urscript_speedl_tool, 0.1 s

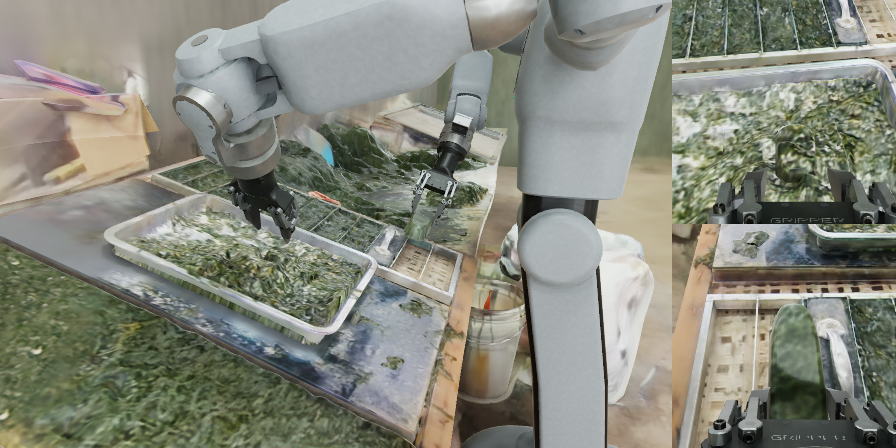R 194 296 1083, -43 75 -51, -90 -30 32, 45. L -96 220 732, 5 74 67, 87 29 -39, 52. Camera 437, 0 27 96, 100 0 0

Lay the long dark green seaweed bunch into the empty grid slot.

speedl(in_tool([0.032, -0.002, 0.149, -0.02, 0.00, 0.03]), a=5) # right
rq_move(255) # right
speedl(in_tool([0.000, 0.000, 0.000, 0.00, 0.00, 0.00]), a=5) # left
rq_move(123) # left
